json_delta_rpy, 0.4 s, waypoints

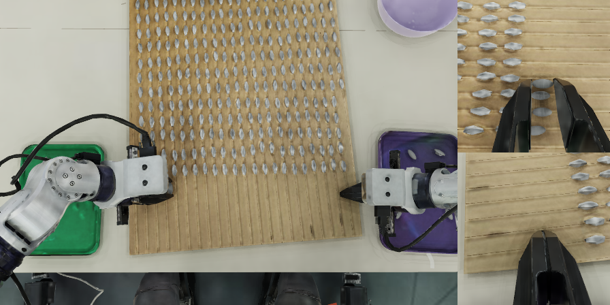R 244 -180 17, 3 72 -69, 100 -1 3, 0. L 246 98 29, 5 -67 -74, -100 -9 0, 17. Camera 146 12 721, 22 -1 -98, 2 -100 1

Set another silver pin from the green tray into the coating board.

{"right": {"position": {"x": -5.9, "y": -1.5, "z": -8.8}, "rotation": {"roll": -0.8, "pitch": 1.6, "yaw": 0.0}}, "left": {"position": {"x": 2.1, "y": -3.4, "z": -9.2}, "rotation": {"roll": 0.1, "pitch": -0.2, "yaw": 0.2}, "grip": 0.05}}
